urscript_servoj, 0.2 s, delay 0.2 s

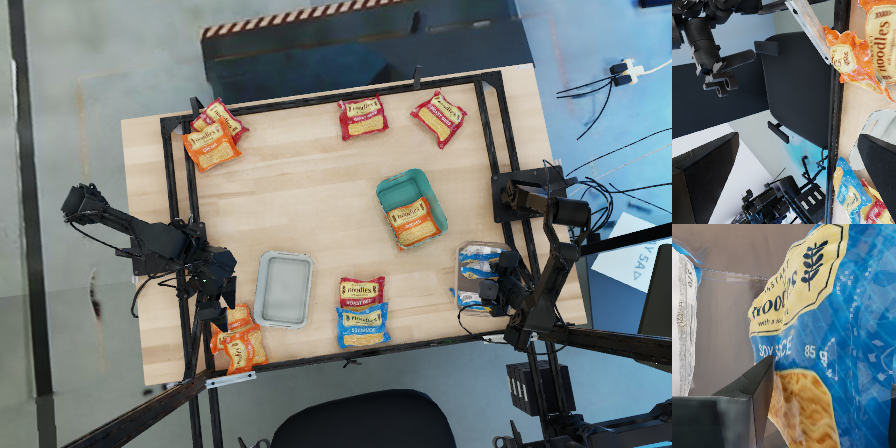R joints 73 108 66 -75 19 86, -191 -342 65, 51 18 -84, 86 -19 48, 34. L joints -30 44 44 -46 38 135, -205 324 232, -81 -15 -57, 59 -10 -80, 79. Camera -209 74 1448, 15 -2 -99, -15 -99 0
servoj([1.2711, 1.8856, 1.1538, -1.3170, 0.3300, 1.5012]) # right
rq_move(145) # right
servoj([-0.5292, 0.7726, 0.7657, -0.7949, 0.6619, 2.3545]) # left
rq_move(2) # left

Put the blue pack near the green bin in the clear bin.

servoj([1.2780, 1.9010, 1.1855, -1.3687, 0.3315, 1.5184]) # right
rq_move(85) # right
rq_move(0) # left
